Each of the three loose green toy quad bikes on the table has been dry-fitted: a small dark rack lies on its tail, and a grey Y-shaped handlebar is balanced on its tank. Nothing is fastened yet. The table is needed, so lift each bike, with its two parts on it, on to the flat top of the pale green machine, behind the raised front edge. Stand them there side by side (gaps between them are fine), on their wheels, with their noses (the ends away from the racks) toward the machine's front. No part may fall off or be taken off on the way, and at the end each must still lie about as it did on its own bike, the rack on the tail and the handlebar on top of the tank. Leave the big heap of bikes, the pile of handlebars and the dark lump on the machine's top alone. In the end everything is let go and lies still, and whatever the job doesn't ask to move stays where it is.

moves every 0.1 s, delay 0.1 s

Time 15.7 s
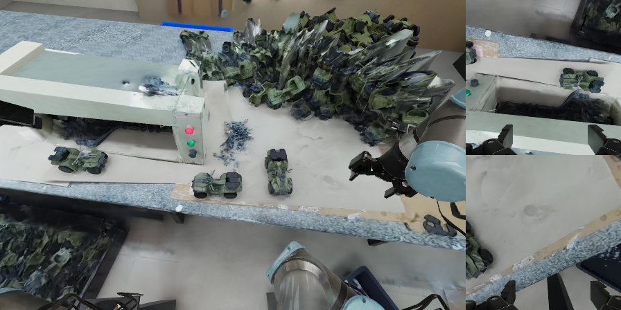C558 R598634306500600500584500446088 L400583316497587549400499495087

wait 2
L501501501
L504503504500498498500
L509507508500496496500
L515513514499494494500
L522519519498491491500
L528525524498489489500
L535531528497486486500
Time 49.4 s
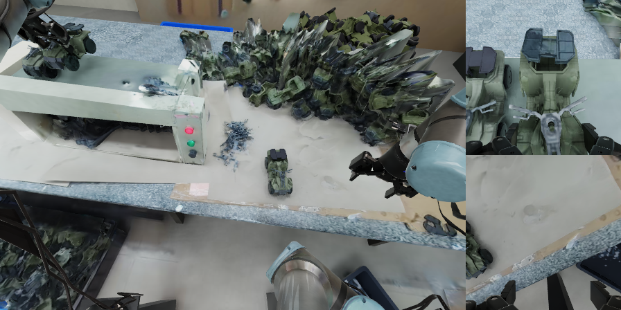C558 R598634306500600500584500446088 L367603410504595530599500485076

L498501502
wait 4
L499503500
L499506501
L500511501
L500517501
L500520501499500500490
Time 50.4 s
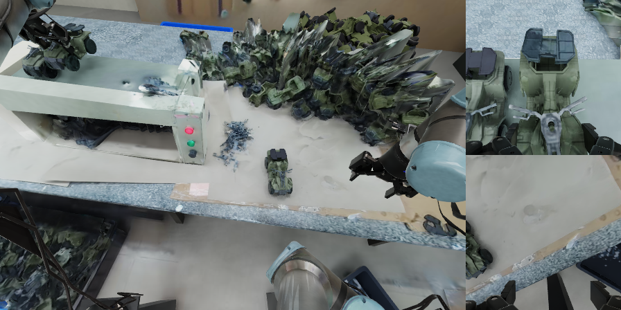C558 R598634306500600500584500446088 L366604411504595530599500485076

L500522502
L501523502
L501523502498500500490
L501521501
L501518501
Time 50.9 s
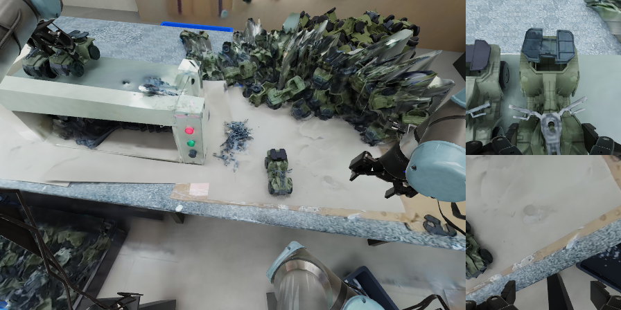C558 R598634306500600500584500446088 L366610412504596529599500485076

L501515501
L501512500
L501509500
L501506500
L501504500500500500514
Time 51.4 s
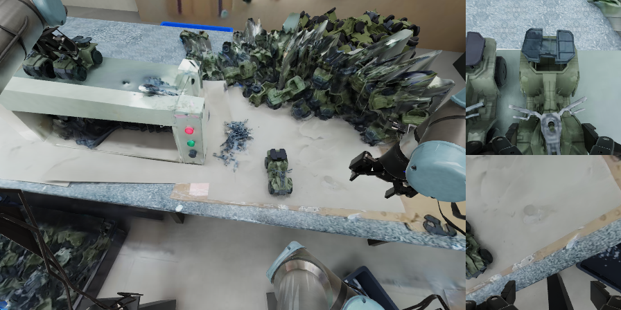C558 R598634306500600500584500446088 L366614412505596528599500485076

L501502500
hold
hold
L501500500500500500509
hold
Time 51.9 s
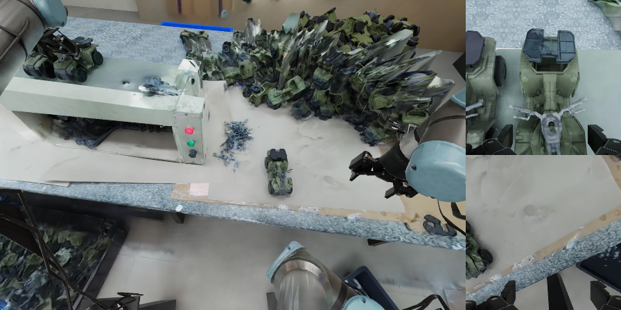C558 R598634306500600500584500446088 L366614412505596528599500485088

L501497499
L500494498
L500490496
L500485495
L500481494
L499479493
L499479493
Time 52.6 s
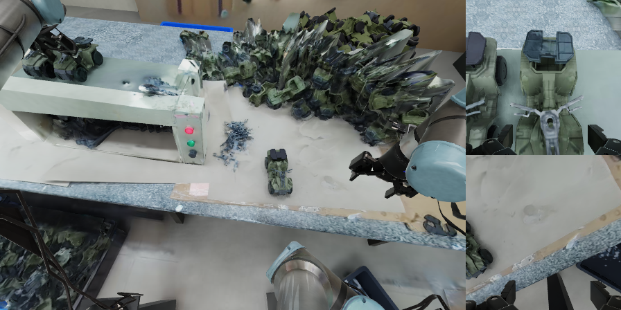C558 R598634306500600500584500446088 L366612411505596528599500485088

L499479492
L499478492
L499478492
L499483494
L499487496
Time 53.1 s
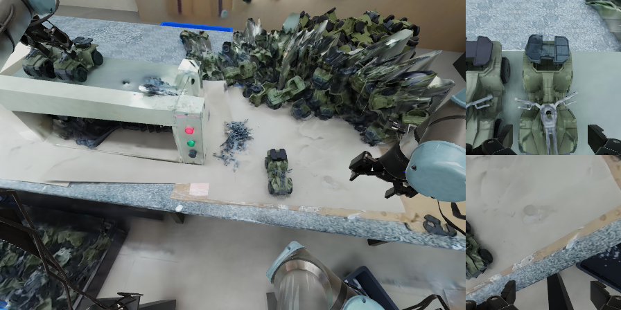C558 R598634306500600500584500446088 L366607409505596528599500485088

L500492497
L500495498
L500496499
L500497499
L500497499
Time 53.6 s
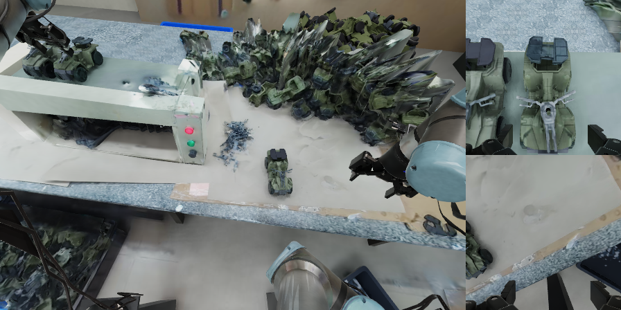C558 R598634306500600500584500446088 L366605408505596528599500485088

L500497499
L500497500
L500497500
L500497500
L500498500
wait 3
L509497496
L534492487499499500500
L571484472497498499500
L610479450495497499500
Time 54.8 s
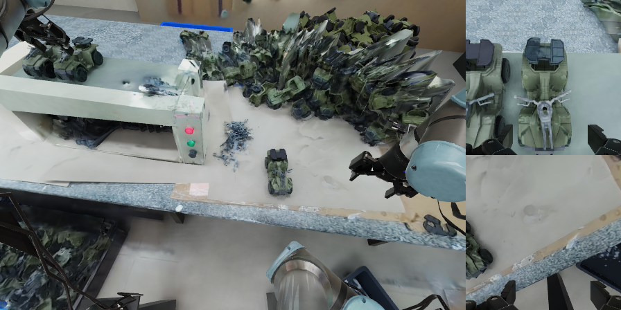C558 R598634306500600500584500446088 L369603407505596528599500485088

L596482455495498499500
L616480434494498499500
L586487447495498500500
L603487424494498500500
L611490402494497501500
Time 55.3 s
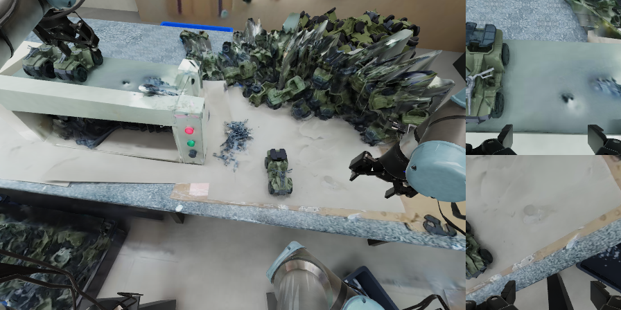C558 R598634306500600500584500446088 L399596392505597524599498487088

L590493416495497501500
L591498399495497501500
L582504391495497502500
L562506412496498502500
L554510410497498502500
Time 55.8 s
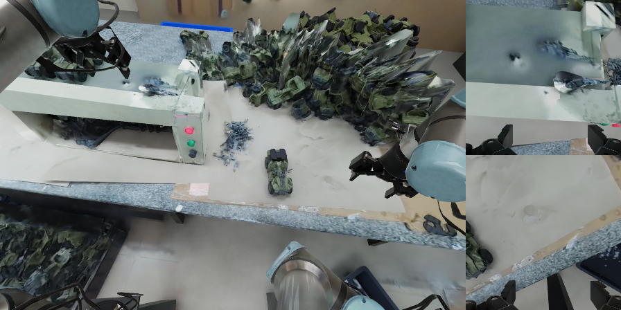C558 R598634306500600500584500446088 L427594364504598519600498490088

L541513419498498502500
L531512433498498502500
L520510452
L511508471
L506505484
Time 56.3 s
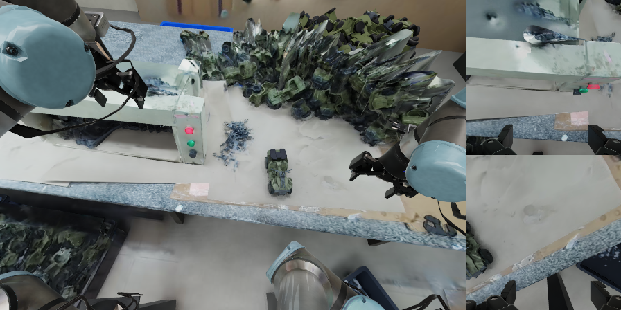C558 R598634306500600500584500446088 L439596341502599517600500492088

L503504493
L501503496
L500502498
L500502499
L500502500
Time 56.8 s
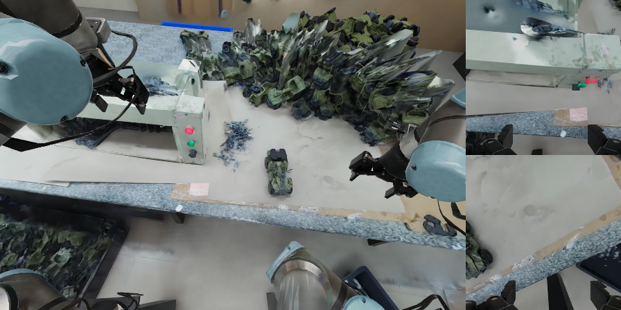C558 R598634306500600500584500446088 L440597338501599516600500493088

L500502500
L500502500
L500502500
L500502500
L500502500
L500502500
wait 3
L509504504
L532514514499499499500
L568530526497498498500
L612551536495497497500
